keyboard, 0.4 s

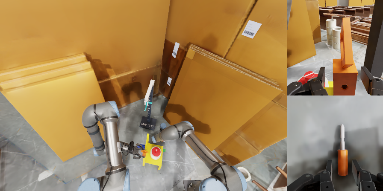R 267 1559 695, 5 99 -13, -35 -10 -93, 34. L 30 1188 397, 95 26 -20, -21 0 -98, 58. Camera 1576, 1 72 70, 100 -2 0

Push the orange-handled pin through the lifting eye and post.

R> d1 f1 s1 x34
